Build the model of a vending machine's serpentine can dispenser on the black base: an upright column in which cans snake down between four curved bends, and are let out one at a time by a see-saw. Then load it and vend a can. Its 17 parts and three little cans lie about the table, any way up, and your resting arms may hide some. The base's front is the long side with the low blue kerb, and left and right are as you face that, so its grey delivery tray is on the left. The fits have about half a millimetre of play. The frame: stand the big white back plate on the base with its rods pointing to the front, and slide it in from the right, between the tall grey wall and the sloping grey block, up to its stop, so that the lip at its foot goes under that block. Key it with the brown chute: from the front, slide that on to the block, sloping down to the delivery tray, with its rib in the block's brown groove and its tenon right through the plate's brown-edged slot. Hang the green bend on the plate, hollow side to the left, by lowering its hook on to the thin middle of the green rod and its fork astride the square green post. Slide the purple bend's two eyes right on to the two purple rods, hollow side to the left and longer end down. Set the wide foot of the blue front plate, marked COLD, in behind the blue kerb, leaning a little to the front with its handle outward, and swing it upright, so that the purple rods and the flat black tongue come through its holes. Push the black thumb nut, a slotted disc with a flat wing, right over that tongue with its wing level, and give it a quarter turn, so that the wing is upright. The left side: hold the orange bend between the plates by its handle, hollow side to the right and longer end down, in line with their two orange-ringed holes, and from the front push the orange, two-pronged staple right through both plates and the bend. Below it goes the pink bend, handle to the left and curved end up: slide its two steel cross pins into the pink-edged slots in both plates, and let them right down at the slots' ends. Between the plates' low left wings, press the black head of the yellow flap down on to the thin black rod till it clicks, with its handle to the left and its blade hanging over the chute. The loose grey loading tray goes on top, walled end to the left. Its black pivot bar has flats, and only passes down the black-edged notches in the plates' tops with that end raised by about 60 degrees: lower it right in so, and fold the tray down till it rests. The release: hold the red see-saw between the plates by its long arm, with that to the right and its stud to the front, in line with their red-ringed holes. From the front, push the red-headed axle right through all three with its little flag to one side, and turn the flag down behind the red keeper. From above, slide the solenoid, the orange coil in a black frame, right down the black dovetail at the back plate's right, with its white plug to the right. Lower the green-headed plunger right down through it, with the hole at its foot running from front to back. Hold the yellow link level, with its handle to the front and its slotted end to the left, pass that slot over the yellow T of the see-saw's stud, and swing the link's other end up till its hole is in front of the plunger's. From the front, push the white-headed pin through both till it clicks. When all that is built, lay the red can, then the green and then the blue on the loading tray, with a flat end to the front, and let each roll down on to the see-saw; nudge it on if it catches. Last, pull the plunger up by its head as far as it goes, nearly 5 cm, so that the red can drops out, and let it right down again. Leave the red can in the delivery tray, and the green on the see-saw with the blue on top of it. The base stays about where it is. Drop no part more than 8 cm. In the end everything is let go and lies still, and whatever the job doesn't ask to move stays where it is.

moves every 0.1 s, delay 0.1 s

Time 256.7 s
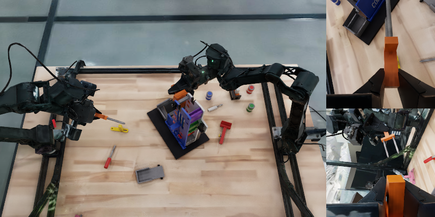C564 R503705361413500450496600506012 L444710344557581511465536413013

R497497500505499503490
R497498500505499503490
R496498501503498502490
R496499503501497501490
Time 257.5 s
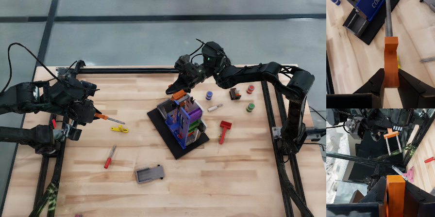C564 R501704361416500445491599512012 L444710344557581511465536413013

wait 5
R500501499500502500490
R501501498499504500490
R502500498499505500490
R502500497499504500490
R502501497497503498490
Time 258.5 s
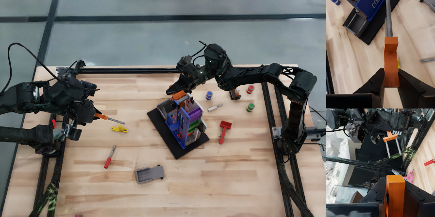C564 R501705360414499449492599512012 L444710344557581511465536413013

R502501496496501497490
R502502496495500497490
R500500500500500500490
R500500500500500500490
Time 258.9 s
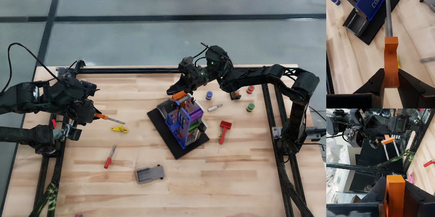C564 R501705361412500453495600508012 L444710344557581511465536413013

hold
hold
hold
hold
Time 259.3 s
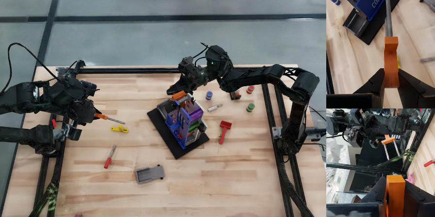C564 R501705361412500453495600508012 L444710344557581511465536413013

R501499500503499502490
R502498502506498503490
R500499502505497502490
R497500503502496501490
R496500502500497500490
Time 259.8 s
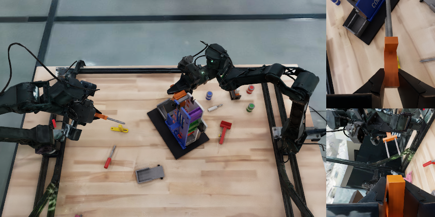C564 R501705361414500450492599513012 L444710344557581511465536413013

R497499501500497500490
R498500501
hold
hold
